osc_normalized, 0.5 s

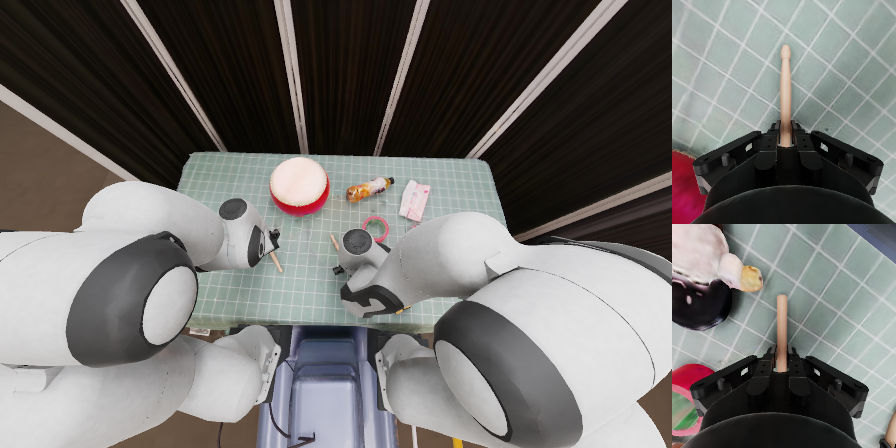R 287 -60 22, 0 -1 -100, -52 86 -1, 15. L 351 255 24, -1 0 -100, -56 83 1, 15. Camera 125 -9 863, 37 1 -93, 6 -100 1

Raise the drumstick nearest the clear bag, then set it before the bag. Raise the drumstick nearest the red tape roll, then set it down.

[0.086, 0.009, 0.480, 0.008, 0.006, 0.093, 1.00, 0.000, 0.000, 0.000, 0.000, 0.000, 0.000, 1.00]
